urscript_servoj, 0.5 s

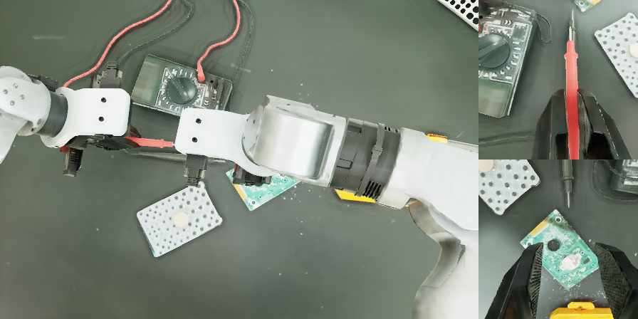R joints -93 -32 74 2 68 75 20, 263 -7 63, 3 20 -98, 98 -17 -1, 40. L joints -68 65 -69 20 -36 2 -70, 288 129 60, -7 -61 -79, -100 6 4, 7. Camera 148 -11 714, 17 2 -98, 0 -100 -2
servoj([-1.6313, -0.5589, 1.2987, 0.0273, 1.1826, 1.3081, 0.3554]) # right
rq_move(132) # right
servoj([-1.1805, 1.1406, -1.2065, 0.3568, -0.6325, 0.0268, -1.2303]) # left
rq_move(233) # left

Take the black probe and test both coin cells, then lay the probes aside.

servoj([-1.7673, -0.1534, 1.3739, 0.5151, 1.1166, 1.3093, 0.4773]) # right
servoj([-1.1899, 1.3423, -1.2076, 0.3460, -0.5672, -0.0422, -1.3200]) # left
rq_move(255) # left
